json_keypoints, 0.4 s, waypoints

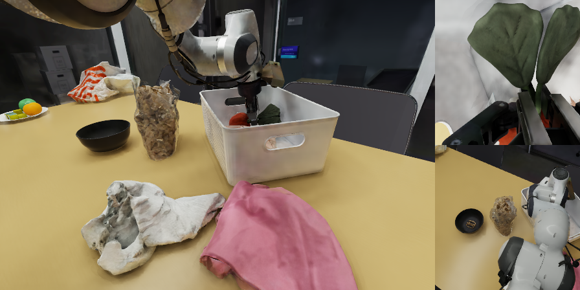R 826 13 61, 30 0 -95, -84 -47 -26, 18. Camera 174 -333 341, 70 55 -46, 61 -79 -4
{"arm": {"points": [790.1, 13.8, 175.5, 842.2, 22.6, 66.1, 810.0, 4.4, 56.0]}}

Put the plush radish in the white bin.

{"arm": {"points": [789.3, 13.5, 175.0, 852.6, 29.1, 69.3, 798.5, -1.7, 52.0]}}
